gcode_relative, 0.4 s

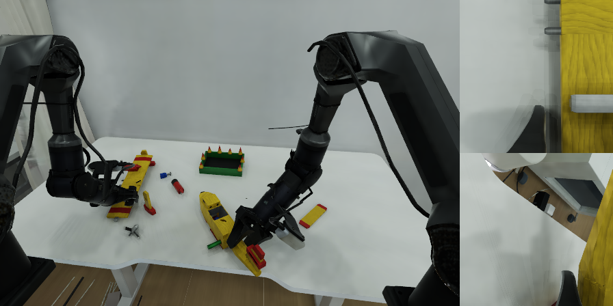R 179 -42 49, -41 59 -70, -38 58 72, 48. L 322 315 24, 65 -1 -76, 7 -100 7, 75. Camera -175 -57 511, 85 9 -52, 11 -99 0

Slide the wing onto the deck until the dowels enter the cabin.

T1 G91 G1 X-0.9 Y1.2 Z-2.2 A-0.2 B0.1 C-0.1 S45.8
T2 G91 G1 X1.3 Y0.3 Z-2.5 A0.0 B0.0 C0.0 S75.7
